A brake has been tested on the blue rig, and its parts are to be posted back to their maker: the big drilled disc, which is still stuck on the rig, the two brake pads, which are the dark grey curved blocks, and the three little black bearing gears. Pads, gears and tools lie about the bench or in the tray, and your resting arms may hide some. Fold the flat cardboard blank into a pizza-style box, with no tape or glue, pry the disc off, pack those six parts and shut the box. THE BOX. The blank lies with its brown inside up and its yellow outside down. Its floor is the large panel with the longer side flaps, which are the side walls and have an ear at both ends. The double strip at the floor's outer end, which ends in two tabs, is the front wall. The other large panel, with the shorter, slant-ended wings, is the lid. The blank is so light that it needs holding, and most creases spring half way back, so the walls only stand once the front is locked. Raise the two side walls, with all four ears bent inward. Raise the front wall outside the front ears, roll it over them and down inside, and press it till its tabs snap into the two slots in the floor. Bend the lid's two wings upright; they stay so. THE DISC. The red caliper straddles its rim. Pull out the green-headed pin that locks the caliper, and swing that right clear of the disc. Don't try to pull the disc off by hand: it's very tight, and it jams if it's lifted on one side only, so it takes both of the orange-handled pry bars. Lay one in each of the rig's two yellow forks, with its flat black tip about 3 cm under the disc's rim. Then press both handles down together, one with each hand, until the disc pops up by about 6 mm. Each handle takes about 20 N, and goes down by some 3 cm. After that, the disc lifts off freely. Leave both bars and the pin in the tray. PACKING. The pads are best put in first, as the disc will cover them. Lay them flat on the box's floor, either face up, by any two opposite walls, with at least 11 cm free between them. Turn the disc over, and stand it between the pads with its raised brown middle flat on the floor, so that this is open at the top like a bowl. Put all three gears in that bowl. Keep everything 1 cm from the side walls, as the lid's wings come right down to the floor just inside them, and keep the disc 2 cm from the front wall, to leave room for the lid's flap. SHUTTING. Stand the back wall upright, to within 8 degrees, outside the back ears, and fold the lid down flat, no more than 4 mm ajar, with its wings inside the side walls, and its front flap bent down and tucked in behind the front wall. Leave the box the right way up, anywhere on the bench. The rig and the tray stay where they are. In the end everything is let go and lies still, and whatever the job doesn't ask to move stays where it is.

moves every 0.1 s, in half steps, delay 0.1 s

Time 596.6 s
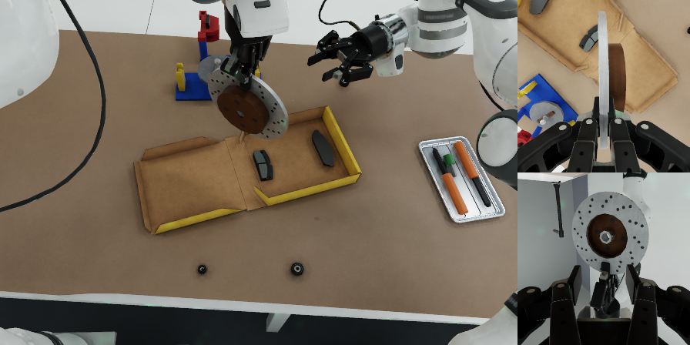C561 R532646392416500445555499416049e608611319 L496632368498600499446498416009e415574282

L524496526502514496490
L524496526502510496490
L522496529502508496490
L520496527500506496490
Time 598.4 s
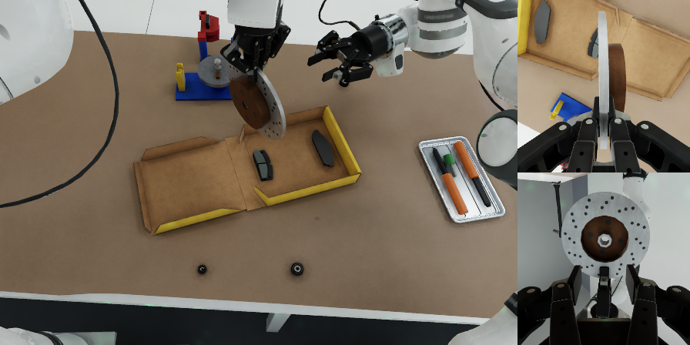C561 R532646392416500445555499416049e608611319 L500631372500600499418500443009e417576287

L494500496502506500490
L494500496
L494500496
L494502496
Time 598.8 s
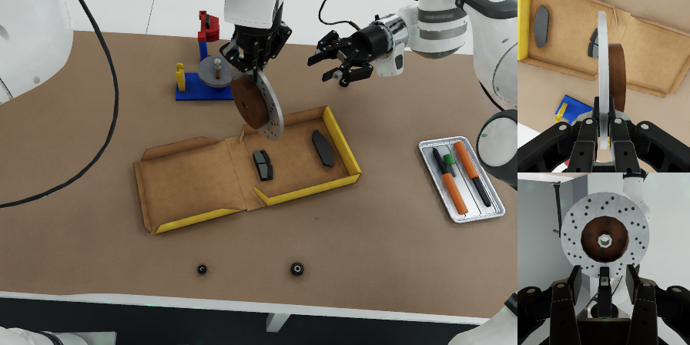C561 R532646392416500445555499416049e608611319 L500631372500600499416500445009e416576287

L494502498
hold
hold
L504502504
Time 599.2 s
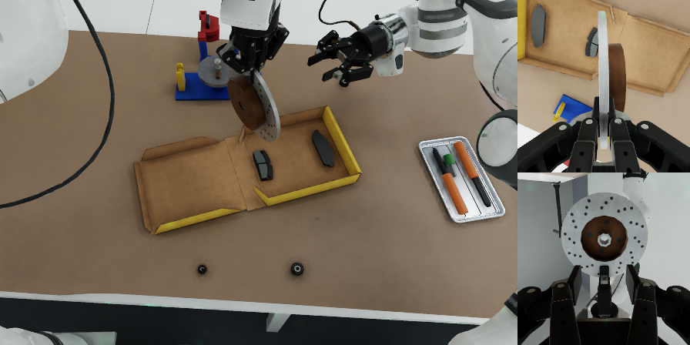C561 R532646392416500445555499416049e608611319 L499631371499600500416499446009e416575286

L506502502
L504500502
hold
hold
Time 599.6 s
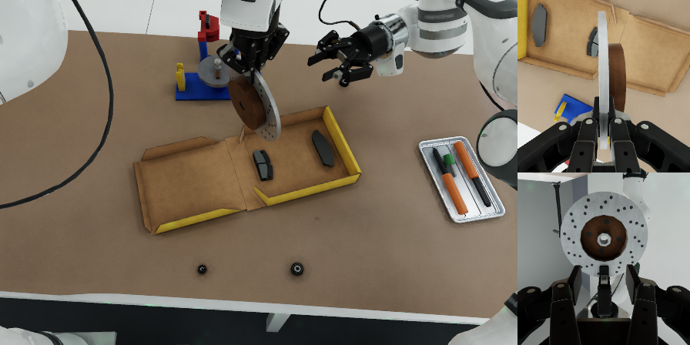C561 R532646392416500445555499416049e607611319 L499631371500600500416500446009e416575285

hold
R475498484
R450498467502500500500
R426498453
R410498444504502498500
R403496439506504498500
R405496439506506500500
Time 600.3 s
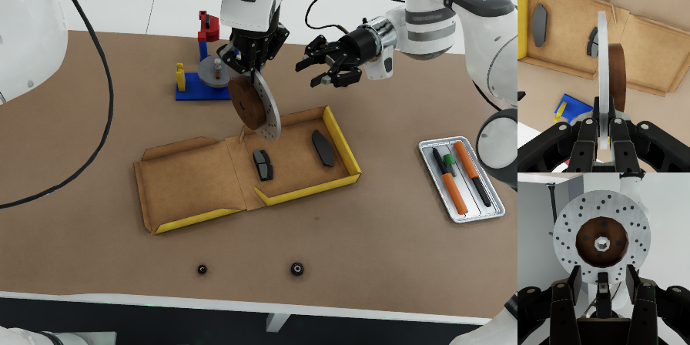C561 R524646386418501443557498418049e604606317 L499631371500600500416500446009e416575285

R409496438504506502500
R412496442504508502500
R425498453502508504500
R431498461502510506500
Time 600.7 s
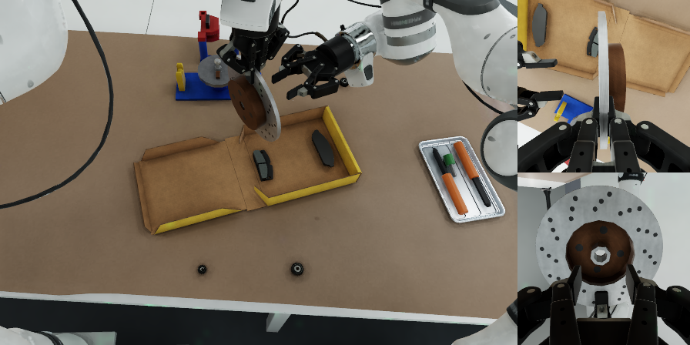C561 R511646377419505442558498419049e600599313 L499631371500600500416500446009e416575285

R440496468500510506500
R448496476500510506500
R454496479500510506500
R459496485503508508500
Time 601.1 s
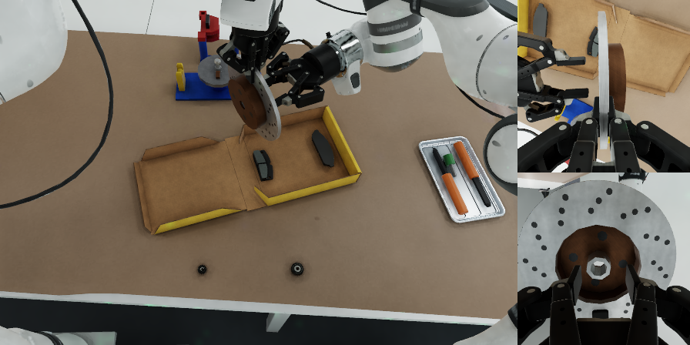C561 R503646371418505442558497418049e597595309 L499631371500600501416500446009e416575285

R461496487503508508500
R467496492503508508500
R468496494503510508500
R470494496502510506500
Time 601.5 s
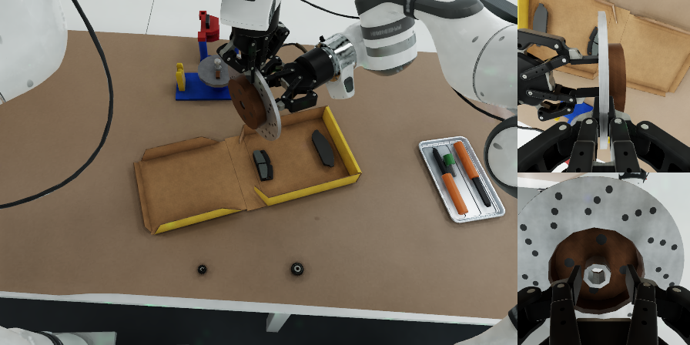C561 R500646369419505442558498418049e596593308 L499631371500600501416500446009e416575285

R468494494502510506500
R467494492502508506500
R470494494502508506500
R474494498503508508500
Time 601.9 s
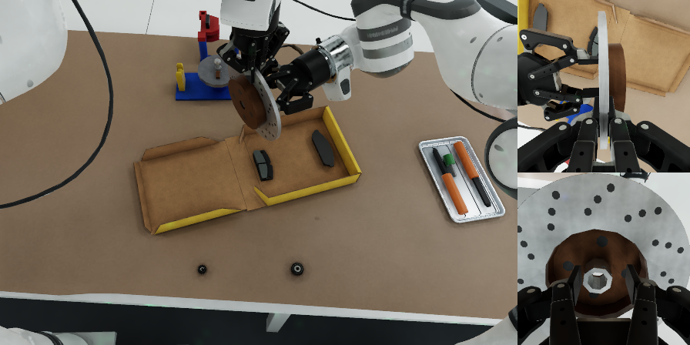C561 R498646368418506443557497418049e596593308 L499631371500600501416500446009e416575285

R478494502501508508500
R482494503501508508500
R484496505501508508500
R484494505501508508538
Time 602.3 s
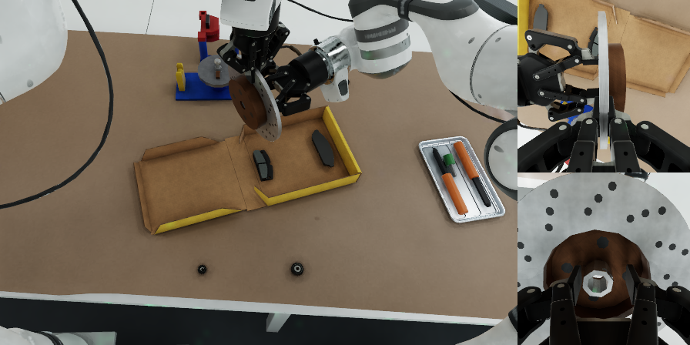C561 R497646367418505443557498418049e595592307 L499631371500600500416500446009e416575285

R486496503502508506538
R492498501502504504537
R496498500500502502524
R500496500500502500514
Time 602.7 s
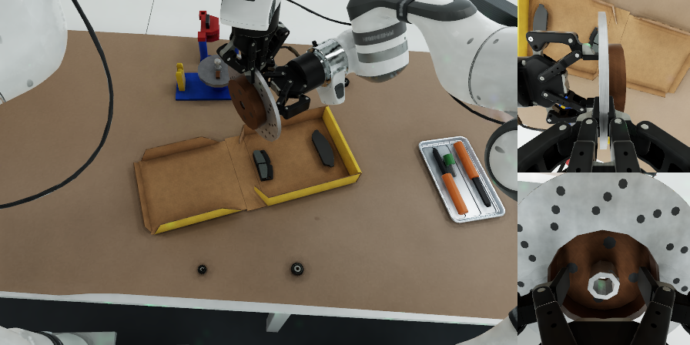C561 R495646367417503445555500416072e595592307 L499631371500600500416500446009e416575285

R502496502500502500514
R502496502500500500514
R502496502500500500514
R502498500500500500514
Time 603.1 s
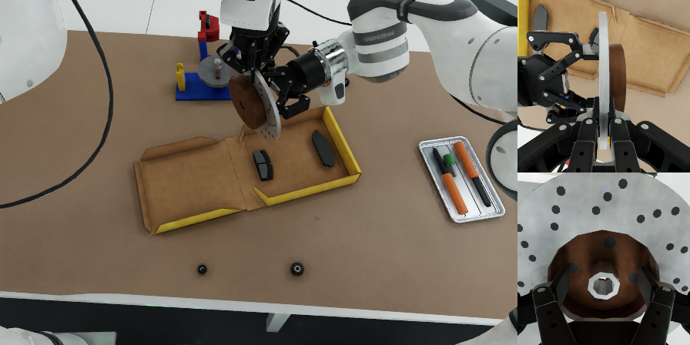C561 R495646368416504446554500416072e595592307 L499631371500600500416500446009e416575285

R502498500500500500514
R502498500500500500514
R502498500500500500514
R500498500500500500514
R500498500500500500514
R500498500500500500514
R500498500500500500514
R500498500500500500514
R500498500500500500514
R500498500500500500514
R500498500500500500514
R500498500500500500514
R500498500500500500514 L500502500498500500525
R500498500500500500514 L500502500498500500525
R500498500500498500514 L500502500498500500525
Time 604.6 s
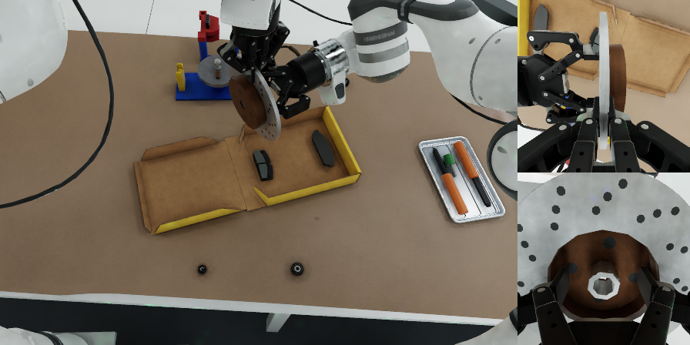C561 R495646368416504446554500416072e595591307 L499631371500600500416500445015e416575286

R500496498500498500514 L500504498498502500515
R500494498500498502514 L500506498
R502494498500498502514 L500506498
R502494498500498502514 L500506498
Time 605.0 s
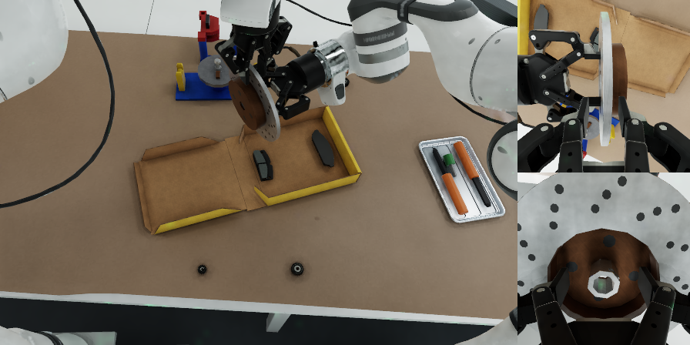C561 R495646368416504446554500416073e595591306 L499631372500600500416500445035e416575286

R502494500500498502514 L500504498
R502494500500498502514 L500502496
R502496500500498502514
R502496500500498500514
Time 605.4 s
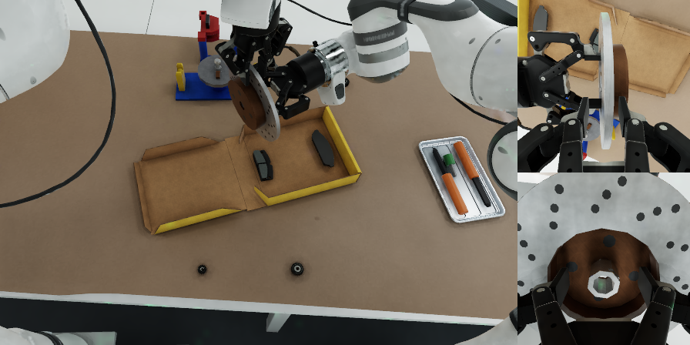C561 R495646368416504446554500416073e595591306 L499631372500600499416500446035e416575286

R502498500500498500514
R502498502500498500514 L498472498
R500498502500500500514 L498444498
R500500502500500500514 L492416497
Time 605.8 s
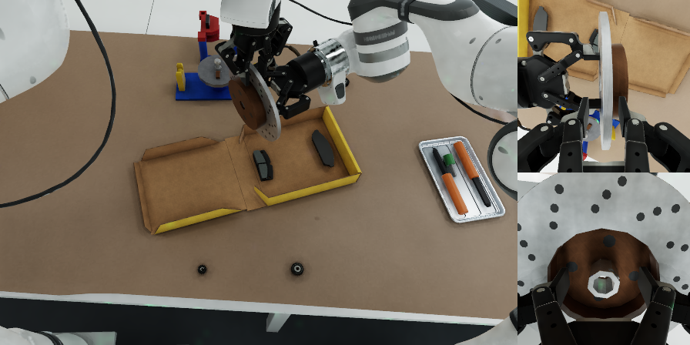C561 R495645367416504446554500416073e595591306 L499630371500600499416500446035e416575286

R500502502498500500514 L490400499
R500502500498500500514 L466420494
R500502500498500500514 L441444492
R500502500498500500514 L441472492
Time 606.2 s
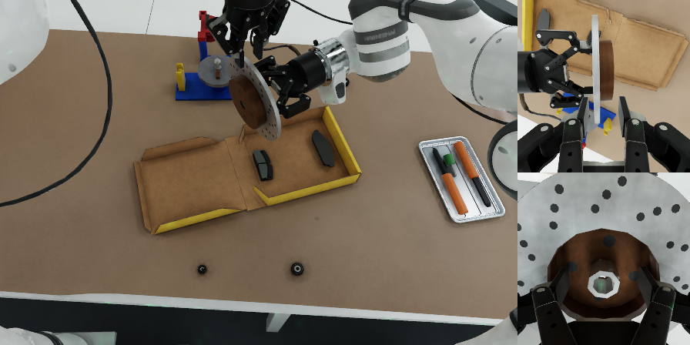C561 R495645367416504446554500416073e595591306 L496618370501600499415500447035e416575286

R500502500498500500514 L423488483502496502500
R500502500498500500514 L410500470502494502500
R500502502498500500514 L397508459504492504500
R506508502503502490514 L402522445506486504515
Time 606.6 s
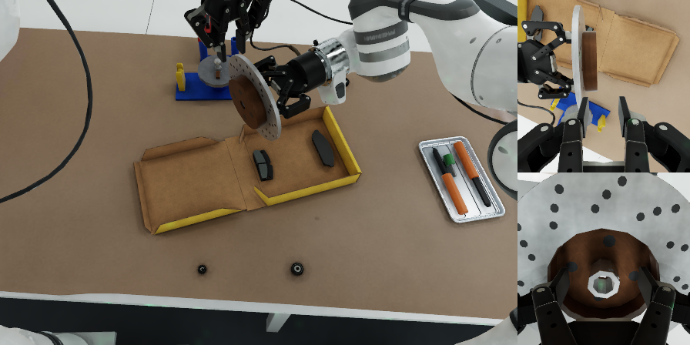C561 R495645367416503446554500416073e595591306 L488615369501600497416499446035e413573282

R512514503509504479514 L413538436508478501515
R516518505512504469514 L425550427508474501514
R519520507517506461514 L440564422508468503500
R520516505519508457514 L454570419508462503500
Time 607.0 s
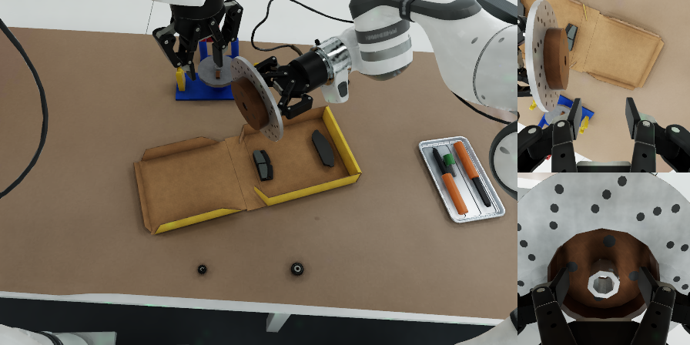C561 R497647368416509446554499416073e595590305 L478619361500600497420498440050e407569269

R518516503519510457514 L466574420508458503500
R518518501521510456514 L474574422508458503500
R518522499521510456514 L480576421510458503500
R520524499519510457514 L487572423510458503500
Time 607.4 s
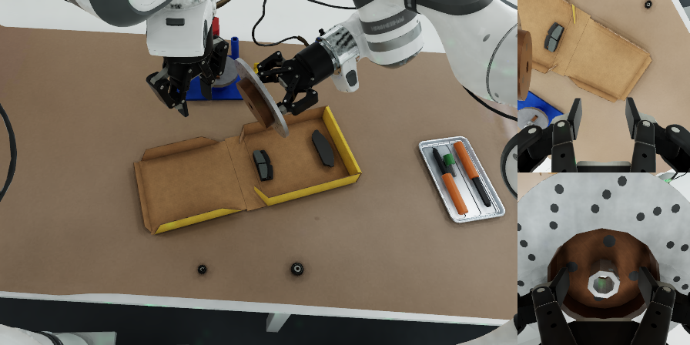C561 R500649369419528449552497415073e595585300 L474629351498600496431496427050e404567257

R522524498519510457514 L488572421510458503500
R524524500521510456514 L488572421510458503500
R524522502521510458514 L487570425512458503500
R526520504521512458514 L487570425512458503500
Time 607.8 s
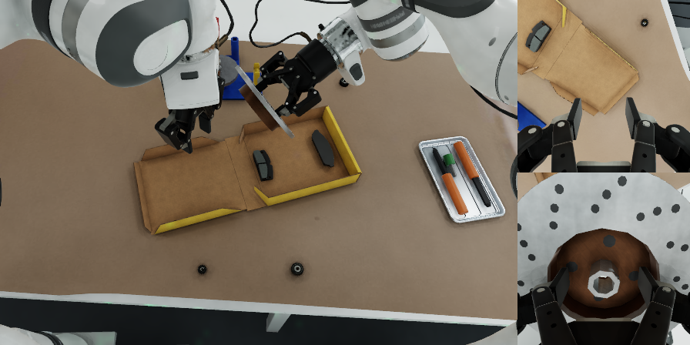C561 R502652369425548454549494413073e593581294 L475640338497600496448495415050e401568247

R528520504521512458514 L485570425512458501500
R528520506523512458514 L485568427512460501500
R530518506523510458514 L483568429512460503500
R531518508523510458514 L483568429512458503500
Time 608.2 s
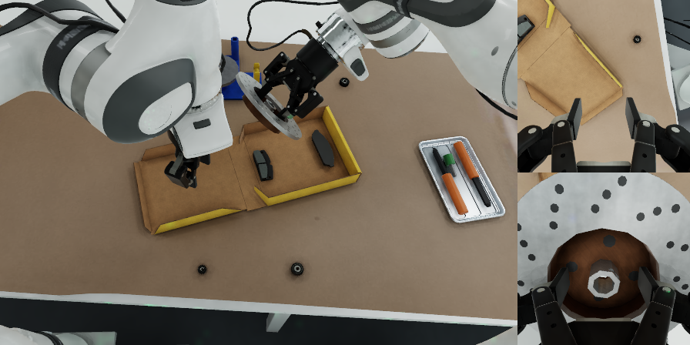C561 R505656370433562460546492412073e591578290 L475649329496600496462494408050e400569240

R531516508523510460514 L485568431512458503500
R531518510523512462514 L485568431512458503500e490526414
R533518512525512462514 L485570431512458503500e490528414
R535518512525510462514 L483568435514460503500
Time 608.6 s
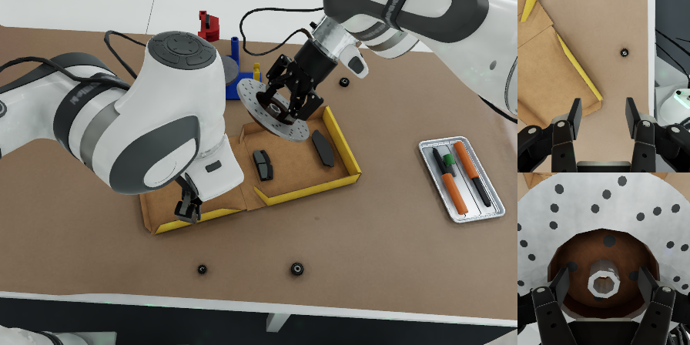C561 R508659370445576466542491410073e590575286 L475659317495600494480493402050e399570234

R537518511525510462514 L478572445514462503500
R537516511525510462514 L477576452514462503500
R537516513527510462514 L477580456514464503500
R537520513527508462514 L479586465514470503500
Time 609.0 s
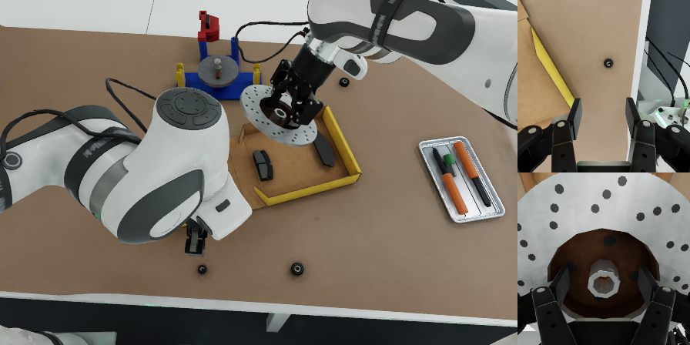C561 R512664371458587474538491408073e588574283 L475670307494600494496494400050e398572228

R537522515527508462514 L480592477514476503500
R539524515528508464514 L481596485514480501500
R545538519528508464514 L484594495512486501500
R550552521530506464514 L486592501510490501500
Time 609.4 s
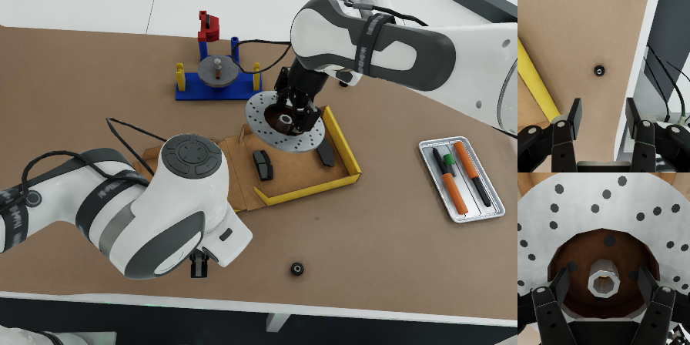C561 R517671371475595482534491406073e587573281 L474683302493600496506496400050e399573226

R552556520528506466514 L490586507506492502500
R547564519526504470514 L495574508504494500500
R539566519524504474514 L497564510502494500500
R534564524523502478514 L499554510502494500500
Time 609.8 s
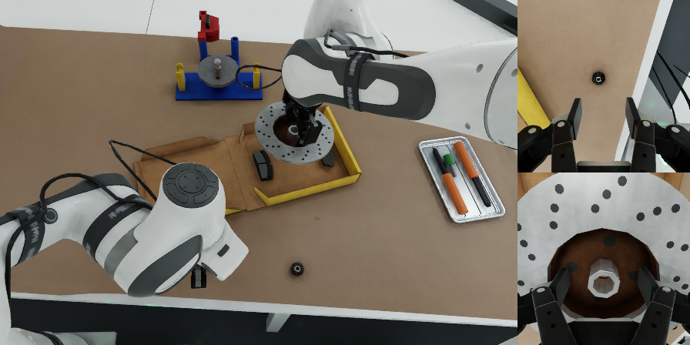C561 R524681372491599490530493405073e586573281 L473694301493600498508499400050e401572228

R520542525519500485514 L499538508504494500500
R510538525515500491514 L499526508504494500500
R502530526516498495514 L497516508506496502500
R500528526516498495514 L495512510506496502500
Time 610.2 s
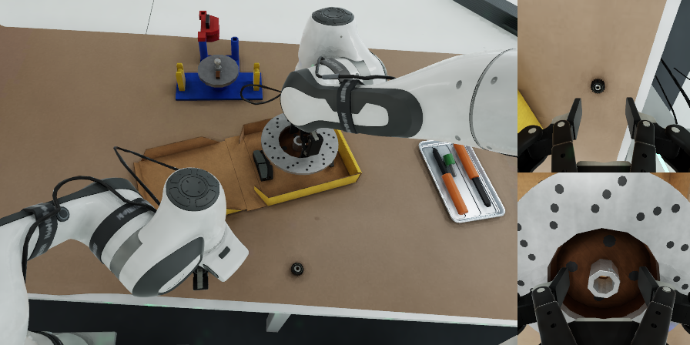C561 R528691372498600493528494404073e585574282 L474698301494600497508497400050e403571232

R500526524514498495514 L495510510506496502500
R498516522514498495514 L495510510506494502500
R496512522514498497514 L495508510504496502500
R496508524514496497514 L494506506
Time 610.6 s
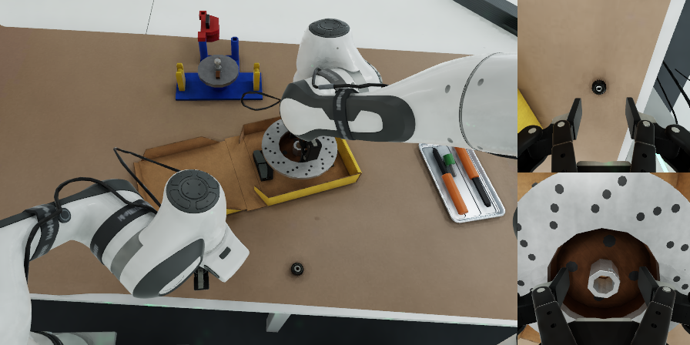C561 R528696372499600494527494404073e584575284 L474699302494600498509499400050e404571232

R496508522514496497514 L496504504
R496508522512496497514
R496510522512496497514
R496510522512496499514
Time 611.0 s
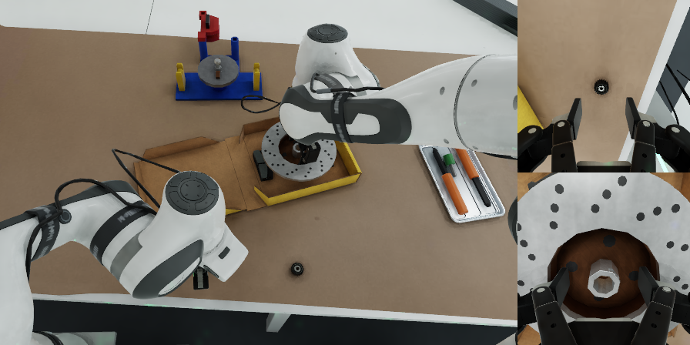C561 R529699372500600494527494404073e584576285 L473699302493600499511500401050e404571232

R496504524514498499514
R496498524514496499514
R496492522514496497514
R496490522512496497514
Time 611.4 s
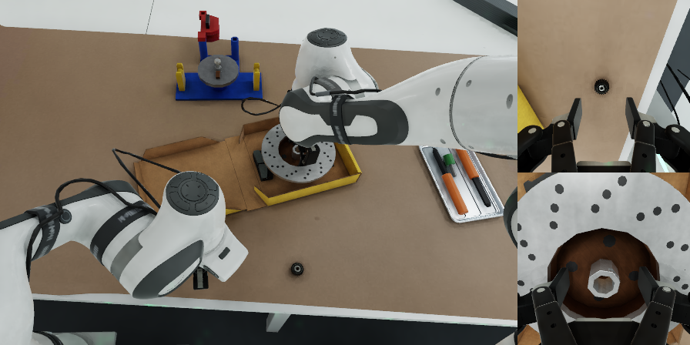C561 R529701372499600494527495404073e584577286 L473699302493600499510500401050e404571232

R495490520512496497514
R496490522512496497514
R495490518510498499514
R497490512508498499514
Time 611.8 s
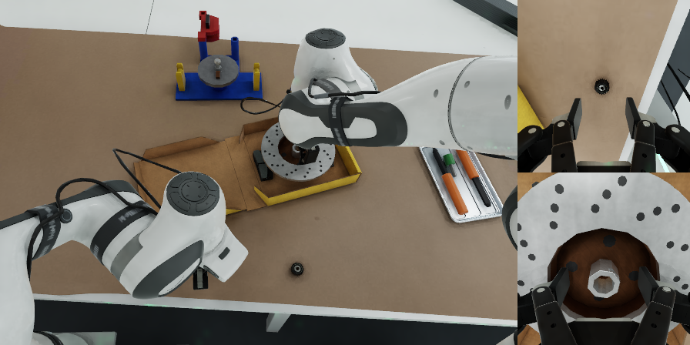C561 R528700374500600497528497404073e583577286 L473700302493600499510500401050e404571232

R498492506504500500514
R502494502502500500514
R504494500500500500514
R504494498500500500514
